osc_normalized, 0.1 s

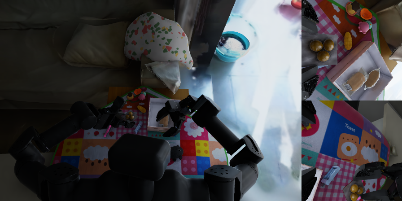R 352 -71 148, -34 66 -67, 93 34 -14, 82. L 427 96 115, 35 -45 -82, -69 -72 10, 64. Camera -39 -16 1307, 44 -1 -90, 1 -100 1

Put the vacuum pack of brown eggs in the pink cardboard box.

[0.033, 0.039, -0.003, -0.011, 0.024, 0.033, -1.00, -0.037, -0.028, 0.011, -0.007, 0.014, -0.037, 0.42]
